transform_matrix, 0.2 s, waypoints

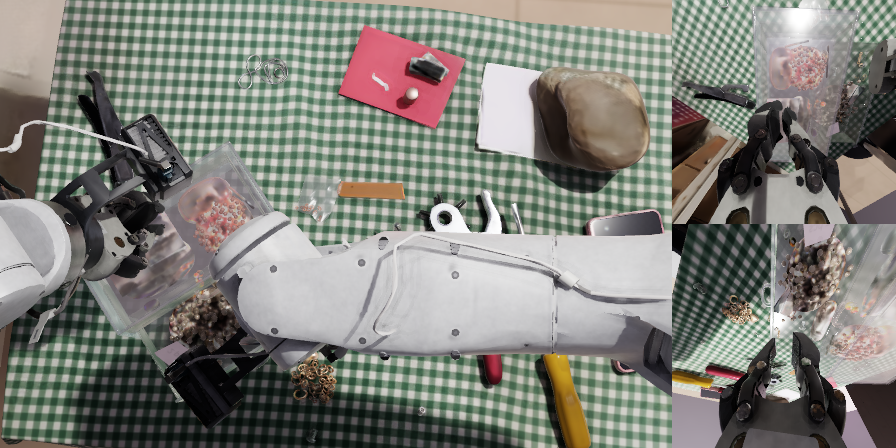R 269 50 71, -2 9 -100, 72 69 5, 21. L 342 186 104, 28 -32 -90, -76 -65 -1, 0. Camera 215 -13 941, 17 1 -99, 7 -100 0
right matrix: -0.693 0.720 -0.019 0.269 0.716 0.692 0.089 0.050 0.077 0.048 -0.996 0.071; gripper: 0.021
left matrix: 0.582 -0.762 0.283 0.342 -0.690 -0.647 -0.325 0.186 0.431 -0.006 -0.903 0.104; gripper: 0.000

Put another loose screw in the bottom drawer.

right matrix: -0.814 0.541 -0.211 0.214 0.525 0.841 0.133 0.030 0.249 -0.003 -0.968 0.066; gripper: 0.023
left matrix: 0.585 -0.765 0.271 0.339 -0.693 -0.645 -0.322 0.186 0.421 0.000 -0.907 0.100
